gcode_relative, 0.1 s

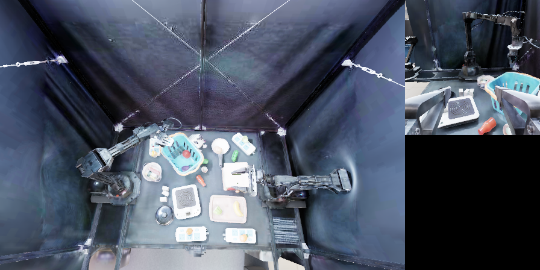R 5 -170 285, 2 100 -2, 100 -2 -3, 62. L 226 221 175, 3 -3 -100, 42 91 -1, 0. Camera -223 3 1253, 44 -1 -90, 2 -100 2

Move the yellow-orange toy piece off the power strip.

T2 G91 G1 X-0.3 Y2.9 Z-0.7 A-0.1 B0.0 C-0.4 S0.0
